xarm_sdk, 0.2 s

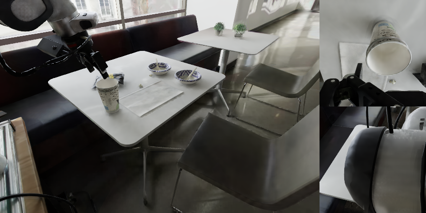R 414 69 175, 30 5 -95, -18 98 -1, 89. Camera 222 -534 442, 51 64 -57, 78 -63 -1
arm.set_servo_cartesian([414.3, 69.4, 174.5, -179.5, 17.7, -169.2])
arm.set_gripper_position(850)

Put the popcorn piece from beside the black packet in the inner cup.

arm.set_servo_cartesian([412.6, 70.8, 175.1, -179.7, 17.8, -169.6])
